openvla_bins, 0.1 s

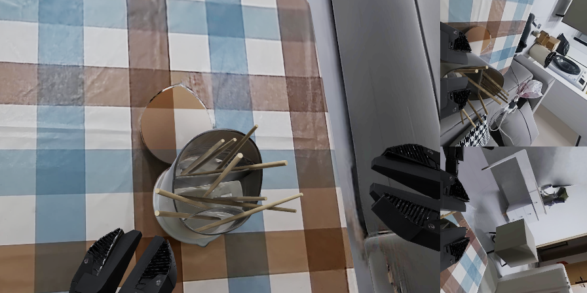R 158 32 480, -94 -35 -5, 24 -75 62, 22. L -80 103 520, 36 -70 62, 92 15 -37, 18. Camera 709, 30 -27 -92

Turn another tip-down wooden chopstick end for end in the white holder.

131 127 126 126 126 130 68 128 128 128 128 128 128 58
